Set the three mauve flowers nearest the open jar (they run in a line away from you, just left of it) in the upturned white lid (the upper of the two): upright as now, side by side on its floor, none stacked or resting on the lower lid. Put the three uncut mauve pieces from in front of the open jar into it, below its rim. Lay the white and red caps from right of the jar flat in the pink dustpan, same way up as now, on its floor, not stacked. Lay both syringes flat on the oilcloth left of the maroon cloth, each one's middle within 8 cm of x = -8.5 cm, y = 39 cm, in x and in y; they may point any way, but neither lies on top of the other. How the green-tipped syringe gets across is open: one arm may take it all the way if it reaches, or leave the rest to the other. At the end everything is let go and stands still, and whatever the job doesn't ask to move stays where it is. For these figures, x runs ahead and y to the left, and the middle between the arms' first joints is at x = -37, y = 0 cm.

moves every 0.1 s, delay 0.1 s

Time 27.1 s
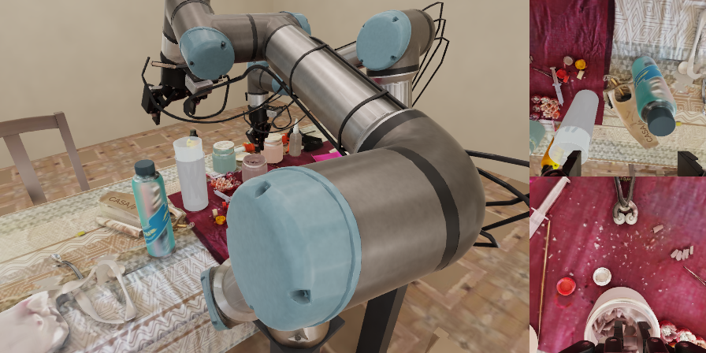C531 R494637530500600500441500419017 L444570432470588537426502433087

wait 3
R496515505
R490543514
R487558519
R489552516
R492537511
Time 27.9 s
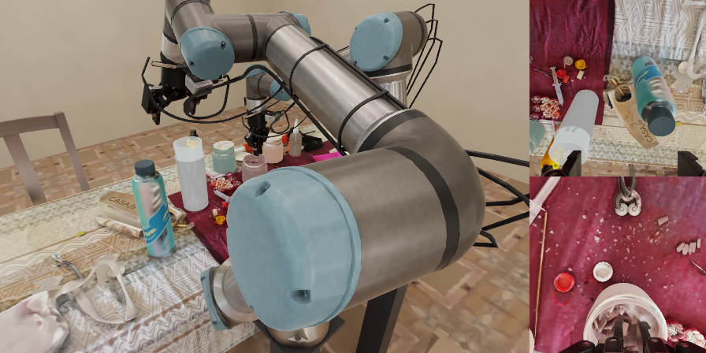C531 R492646533500600500441500419017 L444570432470588537426502433087

R496522506
R498511503
R499506501
R500503501
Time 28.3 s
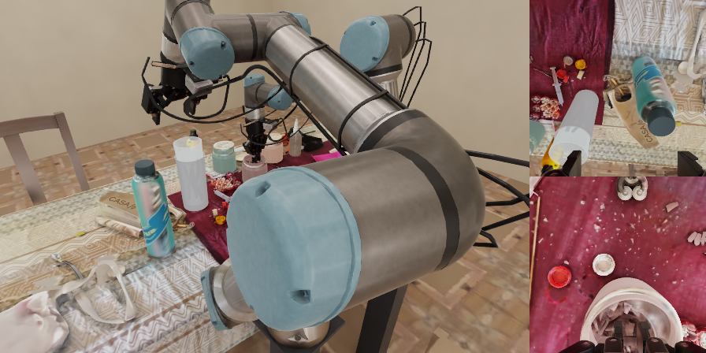C531 R491651535500600500441500419017 L444570432470588537426502433087

hold
hold
hold
hold
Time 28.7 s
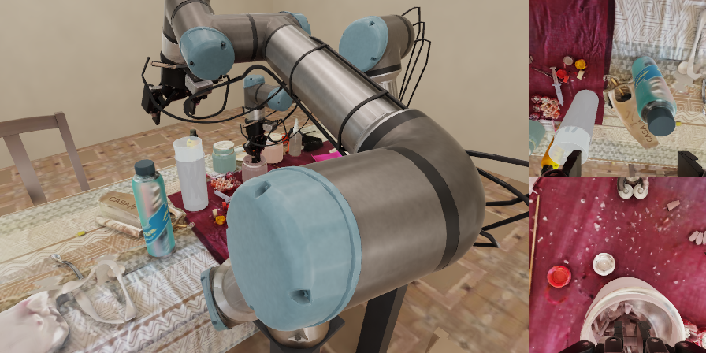C531 R491651535500600499441500419017 L444570432470588537426502433087

hold
R500500499
R500501499
R500502499
R499503500
R499504500
R499504500
R500505500
R500504500
R500503500
